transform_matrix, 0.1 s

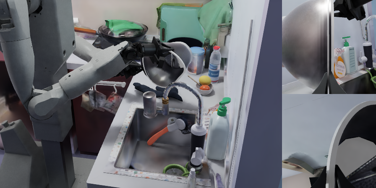R 609 43 555, 84 52 -14, -24 14 -96, 11. L 462 124 413, 83 -44 34, -42 -90 -14, 2. Base. Camera 743 -1433 1187, -16 85 -51, 98 18 0
right matrix: 0.482 -0.243 0.842 0.609 -0.841 0.143 0.522 0.043 -0.247 -0.959 -0.136 0.555; gripper: 0.011
left matrix: -0.369 -0.420 0.829 0.462 0.026 -0.896 -0.442 0.124 0.929 -0.142 0.341 0.413; gripper: 0.002
base: 0.000 0.000 0.000

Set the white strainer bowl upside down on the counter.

right matrix: 0.512 -0.169 0.842 0.600 -0.807 0.242 0.539 0.038 -0.295 -0.955 -0.013 0.558; gripper: 0.000
left matrix: -0.442 -0.394 0.806 0.464 -0.073 -0.880 -0.470 0.133 0.894 -0.267 0.360 0.413; gripper: 0.000
base: 0.000 0.000 -0.001
